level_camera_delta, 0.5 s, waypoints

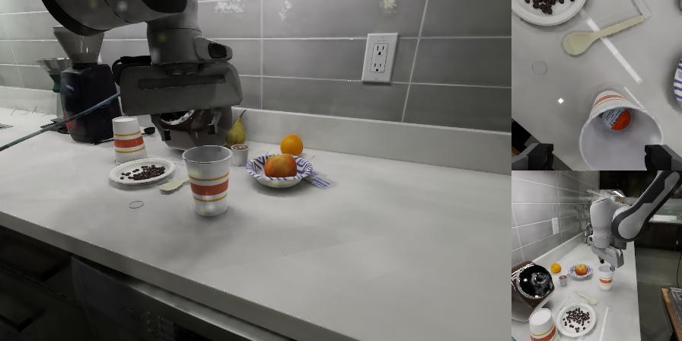R -117 142 493, 9 98 -18, 92 -1 40, 68. Camera 296, 0 41 91, 100 0 0

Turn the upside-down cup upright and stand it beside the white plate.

R404519567444412443509
